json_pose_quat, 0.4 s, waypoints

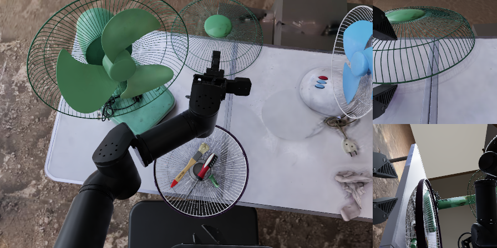R 67 -11 25, 73 68 -1, 67 -72 -17, 34. L 629 -56 36, 70 -8 -71, -70 9 -71, 75. Camera 198 37 993, 22 0 -98, 1 -100 0
{"right": {"position": [0.067, -0.011, 0.025], "rotation": [0.313, -0.683, -0.203, -0.629], "gripper": 0.034}, "left": {"position": [0.629, -0.056, 0.036], "rotation": [0.254, -0.612, 0.692, -0.285], "gripper": 0.075}}

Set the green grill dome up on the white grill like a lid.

{"right": {"position": [0.066, -0.010, 0.025], "rotation": [0.313, -0.683, -0.203, -0.628]}, "left": {"position": [0.632, -0.057, 0.035], "rotation": [0.285, -0.598, 0.679, -0.317], "gripper": 0.076}}
